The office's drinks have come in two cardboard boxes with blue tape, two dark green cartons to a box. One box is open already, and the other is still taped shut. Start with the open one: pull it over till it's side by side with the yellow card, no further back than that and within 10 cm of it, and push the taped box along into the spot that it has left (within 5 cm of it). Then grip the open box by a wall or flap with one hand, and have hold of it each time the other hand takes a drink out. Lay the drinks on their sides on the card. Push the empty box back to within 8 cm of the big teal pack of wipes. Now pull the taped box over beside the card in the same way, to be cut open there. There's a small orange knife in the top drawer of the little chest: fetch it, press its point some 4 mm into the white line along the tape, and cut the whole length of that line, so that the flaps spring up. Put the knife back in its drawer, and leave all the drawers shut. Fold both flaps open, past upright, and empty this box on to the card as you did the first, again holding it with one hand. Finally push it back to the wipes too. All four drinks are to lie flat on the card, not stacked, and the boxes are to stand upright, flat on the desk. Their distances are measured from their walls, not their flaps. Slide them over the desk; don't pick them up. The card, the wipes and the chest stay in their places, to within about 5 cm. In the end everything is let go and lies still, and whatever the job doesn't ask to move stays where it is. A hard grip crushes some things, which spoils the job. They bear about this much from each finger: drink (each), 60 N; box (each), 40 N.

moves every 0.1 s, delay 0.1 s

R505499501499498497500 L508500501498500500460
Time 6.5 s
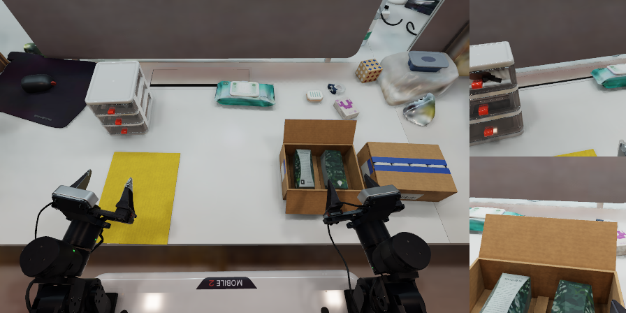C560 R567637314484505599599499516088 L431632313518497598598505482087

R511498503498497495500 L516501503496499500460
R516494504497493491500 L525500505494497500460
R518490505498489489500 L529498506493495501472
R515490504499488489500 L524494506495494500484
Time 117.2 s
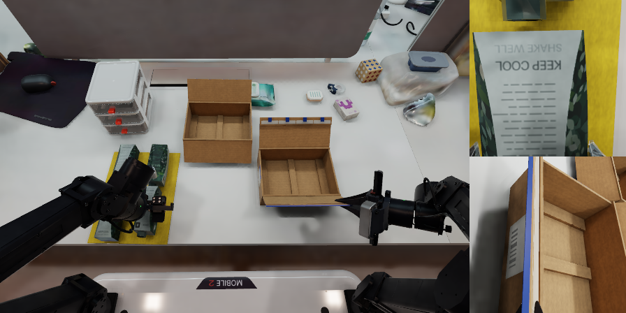C560 R564651309418546535498438578004 L444667305500597526600501499063

R501501535496501501496 L501505496
R500501535496501501496 L501498496
R500501535496501501496 L500490497
R500501535496501501496 L500476498
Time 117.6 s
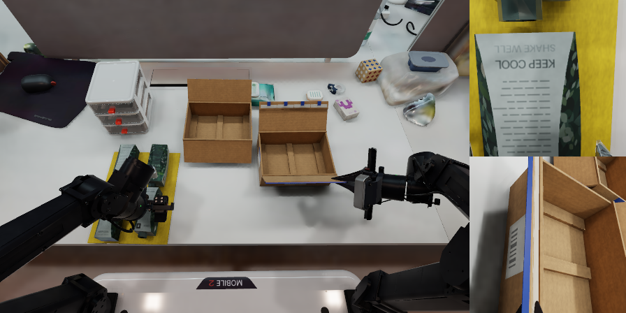C560 R565651324418546535498438578004 L444666304500597524600501498063

R500501534496501501496 L500467498
R500502520496501501496 L500477497
R500502519496501501496 L499478495
R499501523496501501496 L499471495
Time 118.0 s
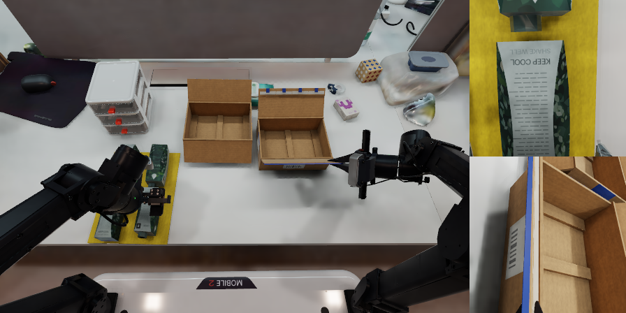C560 R565651335418546534499438579004 L444655304500597524600500497063

R499502520496501500496 L499473497
R500502520497501500496 L498473496499499500525
R501502523496501500496 L498469495498499501525
R500502520497501500496 L499472497499500501514
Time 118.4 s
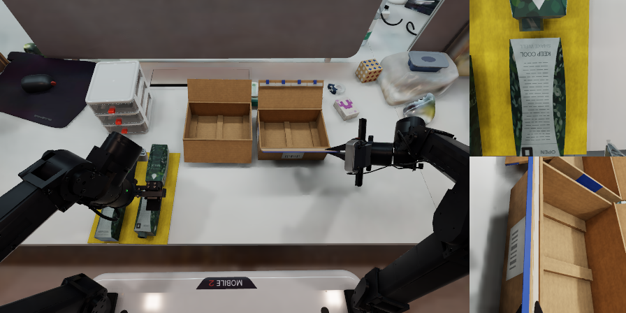C560 R564651345418546534499439579004 L445642305501597525600500498085

R500502514497501500496 L498481496
R500502512496501500496 L498484496
R500502506497501500528 L499490498
R500503500497500500528 L499497498
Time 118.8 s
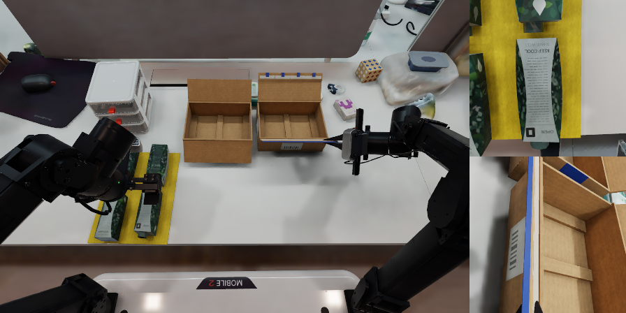C560 R564651351418545535500439579011 L444635304501597525600500497087

R500503497497500500520 L499501498
R499502496497500500500
R499502497497500500500
R500502497497500500500
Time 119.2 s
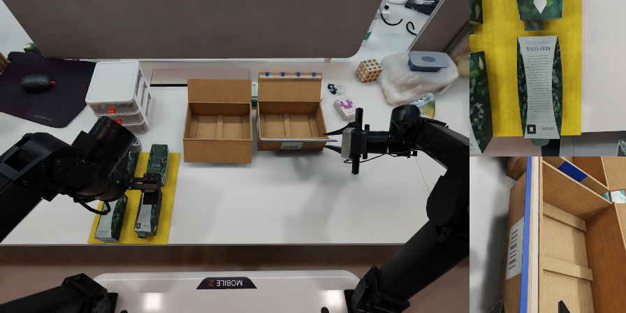C560 R564651351418546534500439579030 L444635304500597524600500497087

R500501497
R500501498
hold
R505498498
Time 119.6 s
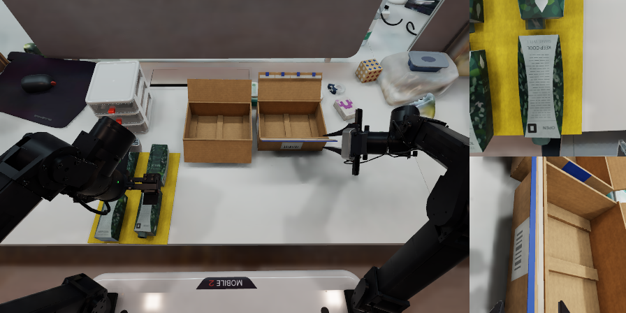C560 R564652350418546534500441581030 L444635304500597524600501497087

R509495496
R518489492
R523485488
R522476487499500501540
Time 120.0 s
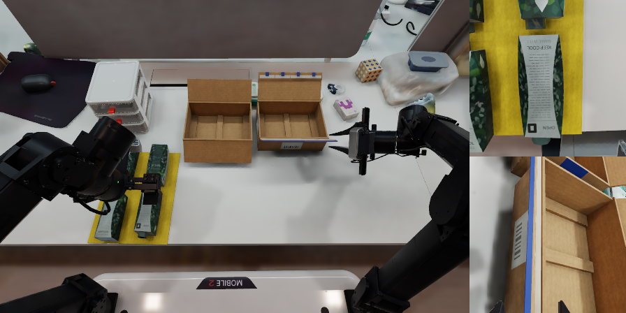C560 R571648348419547534499440580030 L444635304500597524600501497087

R517472488499500501540
R509478491500499501540
R505480493500499501524
R503479495500499501511
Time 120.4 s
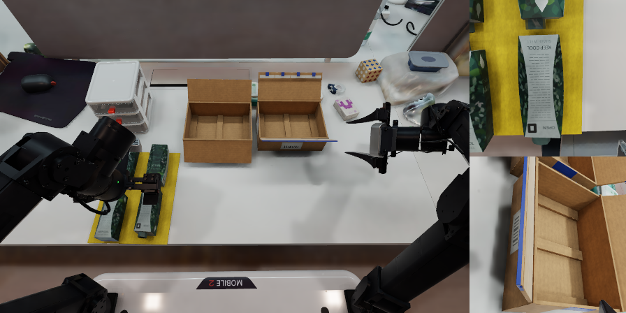C560 R576640346419547534499441580084 L444635304500597524600501497087

R503480496
R502483496
R502486497
R502490497
